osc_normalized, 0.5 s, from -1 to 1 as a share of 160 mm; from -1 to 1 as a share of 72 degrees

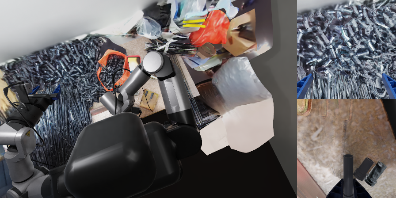R 215 14 20, 0 0 -100, -88 47 0, 12. L 436 310 232, 77 -24 -59, -29 -96 0, 102. Camera 102 -119 875, 15 -5 -99, -35 -94 -1

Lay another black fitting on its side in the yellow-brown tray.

[0.017, -0.106, 0.225, -0.005, 0.003, -0.154, 1.00, 0.000, 0.000, 0.000, 0.000, 0.000, 0.000, -1.00]
